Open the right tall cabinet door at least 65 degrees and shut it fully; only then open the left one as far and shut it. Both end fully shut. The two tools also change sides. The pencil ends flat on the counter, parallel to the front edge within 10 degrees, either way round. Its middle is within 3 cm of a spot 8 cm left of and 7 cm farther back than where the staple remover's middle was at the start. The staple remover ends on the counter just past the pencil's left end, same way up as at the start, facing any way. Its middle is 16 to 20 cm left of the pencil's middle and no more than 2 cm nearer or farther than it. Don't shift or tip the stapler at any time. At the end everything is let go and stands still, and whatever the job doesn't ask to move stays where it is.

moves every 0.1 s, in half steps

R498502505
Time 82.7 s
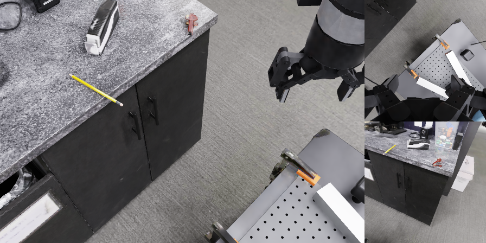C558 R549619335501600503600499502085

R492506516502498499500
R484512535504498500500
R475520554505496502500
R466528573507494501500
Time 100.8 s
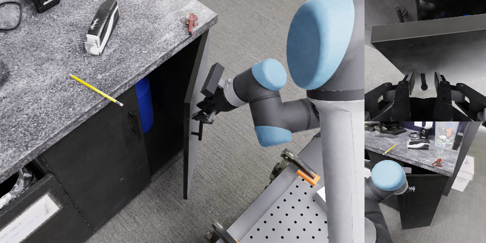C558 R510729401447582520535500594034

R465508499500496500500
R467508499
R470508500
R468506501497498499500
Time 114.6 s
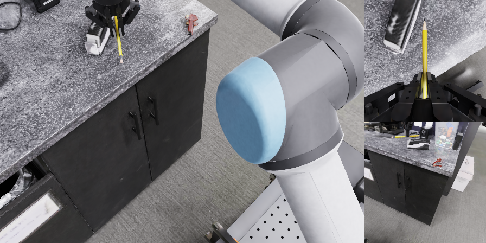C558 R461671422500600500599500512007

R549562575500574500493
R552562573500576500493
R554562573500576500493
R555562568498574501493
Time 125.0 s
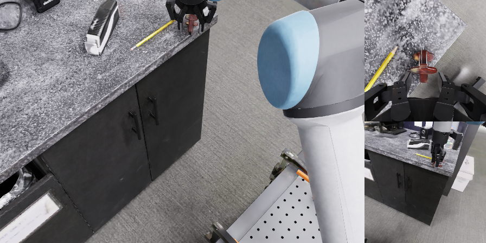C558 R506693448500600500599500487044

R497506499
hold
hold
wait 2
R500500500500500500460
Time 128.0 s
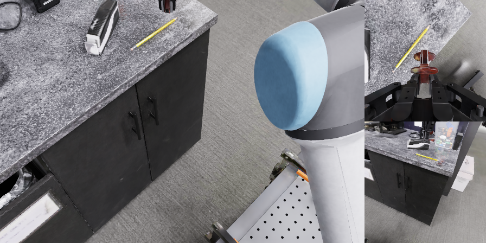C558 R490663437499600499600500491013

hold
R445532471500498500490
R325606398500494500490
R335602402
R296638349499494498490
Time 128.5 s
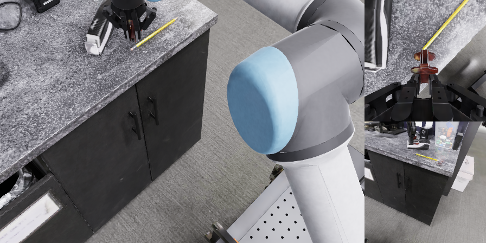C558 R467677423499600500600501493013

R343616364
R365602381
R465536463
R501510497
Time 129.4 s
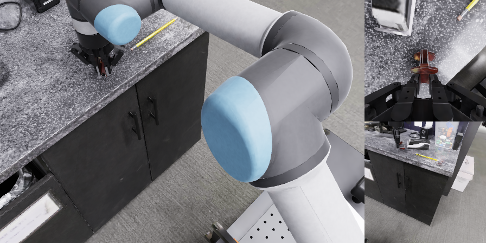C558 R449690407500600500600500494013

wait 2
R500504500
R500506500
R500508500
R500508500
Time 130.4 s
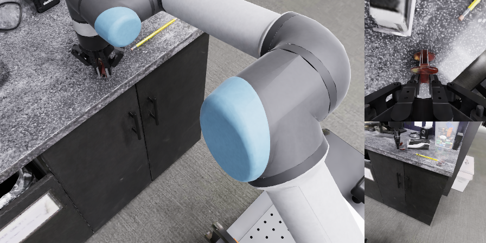C558 R449691407500600500600500494013

R501508497
R501510497
R501510497
R500506500
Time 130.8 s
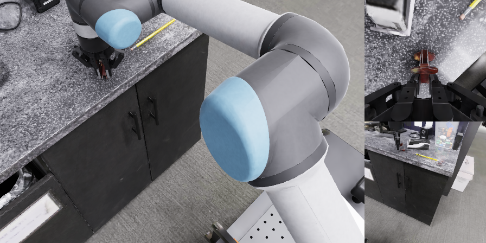C558 R449693407500600500600500494013

R500506500
R500504500
hold
hold
hold
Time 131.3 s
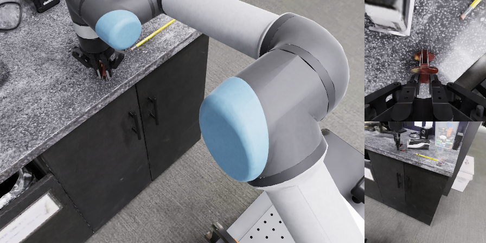C558 R449693407500600500600500494013

R500500500500498500535
R500500500500498500535
R500492500500500500535
R500486500500500500526
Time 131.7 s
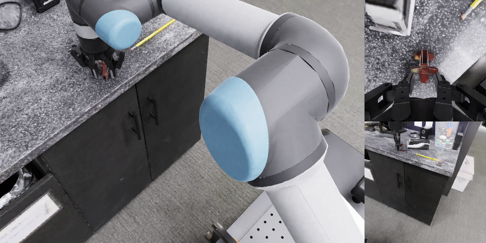C558 R449693407500600499600500495039

R500464500500500500514
R500446500
R500414500
R500394500
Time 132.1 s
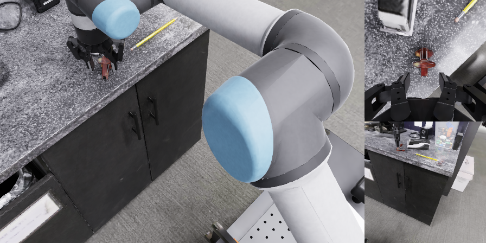C558 R449684407500600499600499495048

R498396501
R498414501
R500452500
R500472500
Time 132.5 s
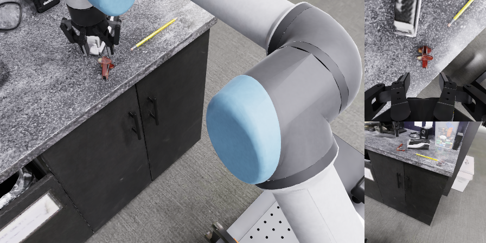C558 R449672407500600499600500495048

R500488500
R500488500
R500490500
R500490500
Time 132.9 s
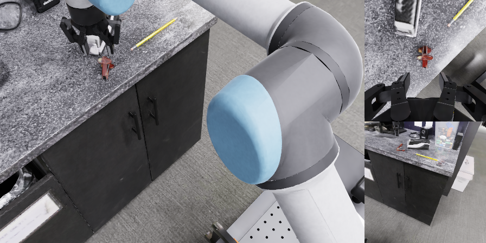C558 R449672407500600499600500495048

R500494500
R500496500
hold
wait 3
R502500499501498502500
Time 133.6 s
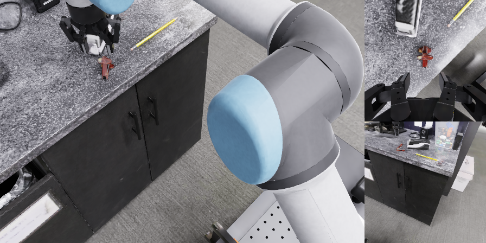C558 R449671407500600500600500495048

R506504504502492506500
R514508507504484509500
R524514510505474513500
R533516506509466516500
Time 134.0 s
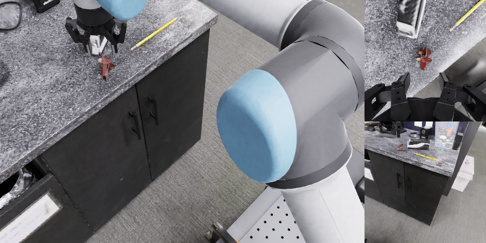C558 R451672408494600502600506506048

R540520503512460519500
R549520499517454519500
R557520491519452520500
R562518483523450519500
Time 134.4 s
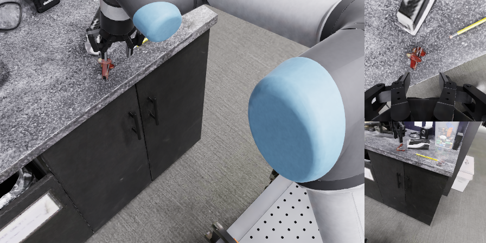C558 R460676407481598509592515535048

R565516475525450518500
R565514468526452515500
R564512462525456513500
R557510461524462511500
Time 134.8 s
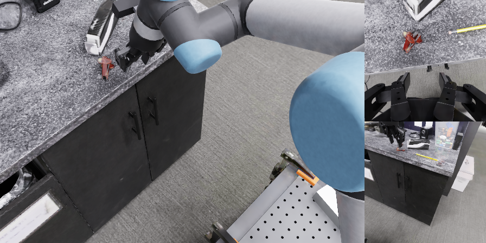C558 R472678402468593516576515563048

R549508462521468509500
R537504469518476506500
R524502479510484504500
R511502491505492502500
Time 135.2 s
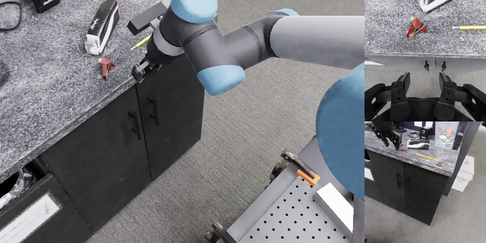C558 R478679397462590521566511574048

R504502498
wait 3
R500514504500498500500
R496544512503488503500
R493586520508472508500
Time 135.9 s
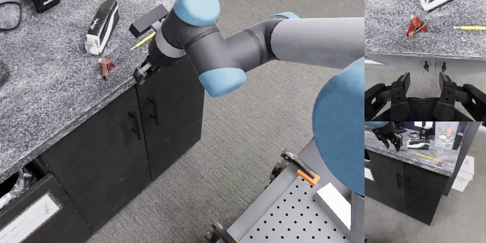C558 R478683398460589520562510578048

R495620524514460512500
R500640520517454515500
R505642513520454516500
R508632503520456516500
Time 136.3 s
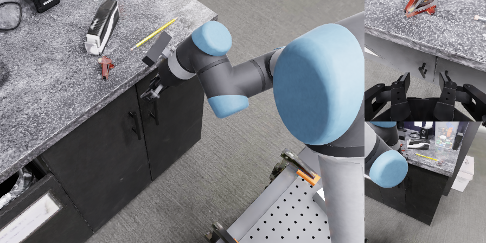C558 R477705401447583517537505593048

R511606495518464512500
R510572494512476508500
R507536495506490504500
R501514497
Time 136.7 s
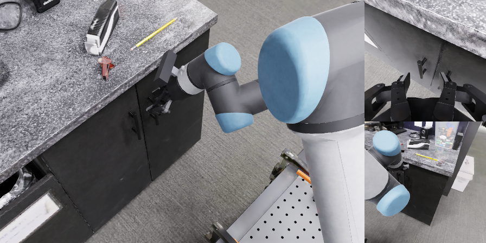C558 R479716401440579515524500597048

R501508497
R501508497
R501508497
R501506497
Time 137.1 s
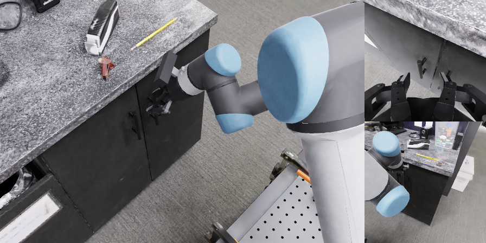C558 R479717401440579515525500597048

R499504498
hold
hold
hold
hold
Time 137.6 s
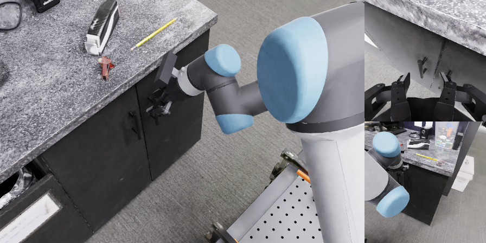C558 R479717400440579515525500597048

R491508499500498500474
R482516499500498500474
R482514499501498502474
R480514500501500502488
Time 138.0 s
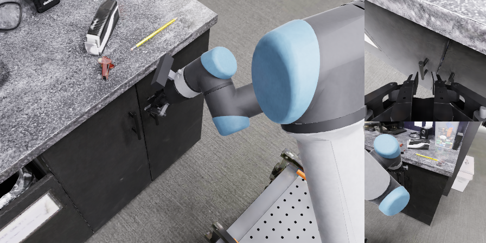C558 R476719400440579515524500597022

R478514499
R471520499499498503500
R480514498
R480514500
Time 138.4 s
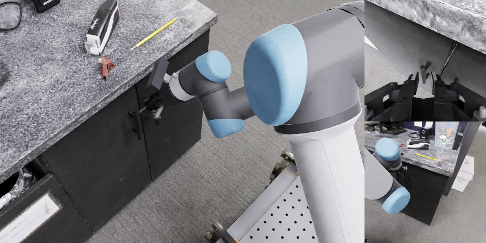C558 R473722400439578514523501597021

R480516498501500502500
R474520500
R478516500502500504500
R479518502
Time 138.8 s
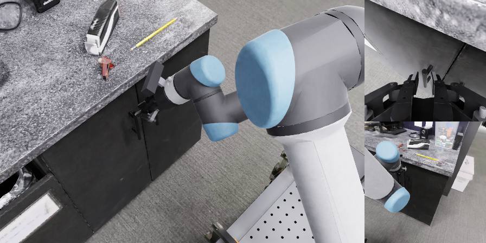C558 R469726400438577514523501597021

R482522503
R482524503
R484522503
R484522503
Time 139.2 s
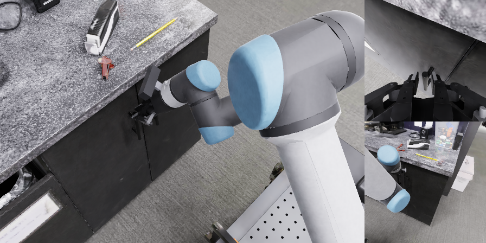C558 R466730400437577514523501597021

R488516503
R493512503
R495504498
R496502495
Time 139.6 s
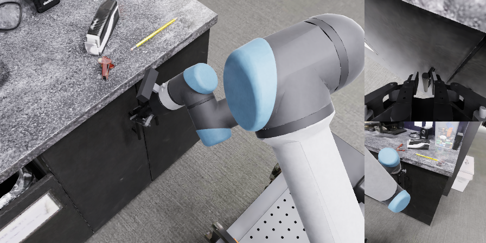C558 R465732400437577514523501597021

R498498490
R502498490501502497500
R505496487500504496500
R508496484500506496500
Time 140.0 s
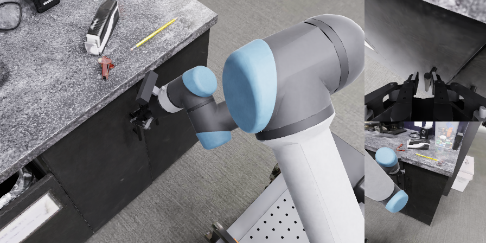C558 R466733398439578515524500597022

R512494478498508496500
R515494474500510494500
R511492480500508494500
R511494480500508494500
